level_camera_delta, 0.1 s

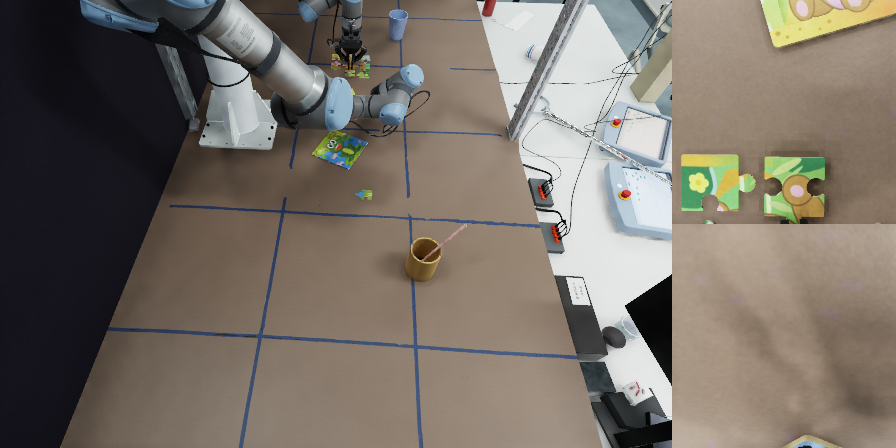R 91 985 1224, -50 75 43, -65 0 -76, 0. L 57 984 1492, 0 100 0, -100 0 6, 10. Camera 1004, 0 82 57, 100 0 0

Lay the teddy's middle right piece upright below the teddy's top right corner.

R500504496499500500501 L500503500500500500515
